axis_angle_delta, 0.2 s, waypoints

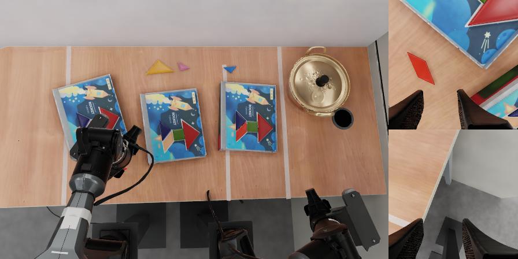R 80 -354 103, 13 -33 -93, -93 -37 0, 43. L 216 128 59, -3 -3 -100, 85 -52 -1, 39. Camera 146 5 853, 19 -7 -98, 1 -100 7

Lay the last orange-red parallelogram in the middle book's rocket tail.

right position: 0.0 0.0 0.0; gripper: 4.3
left position: -2.1 3.0 -1.9; rotation: 0.13 -0.02 0.99 15.2; gripper: 3.8
